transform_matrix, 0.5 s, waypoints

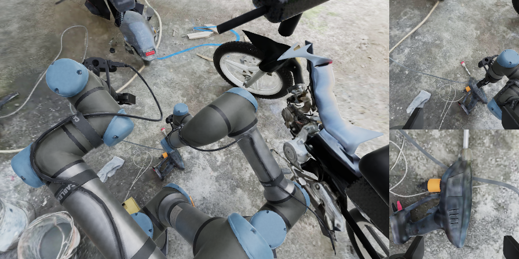R 546 125 203, -7 13 -99, 48 -87 -15, 87. L 377 279 811, 52 2 -86, -2 -100 -3, 88. Camera -97 18 1385, 53 0 -85, -2 -100 -1
right matrix: 0.877 0.476 -0.071 0.546 0.481 -0.867 0.130 0.125 0.000 -0.148 -0.989 0.203; gripper: 0.087
left matrix: 0.857 -0.015 0.515 0.377 -0.030 -0.999 0.021 0.279 0.515 -0.033 -0.857 0.811; gripper: 0.088

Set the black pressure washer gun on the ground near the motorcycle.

right matrix: 0.867 0.492 -0.079 0.547 0.498 -0.857 0.130 0.151 -0.003 -0.152 -0.988 0.099
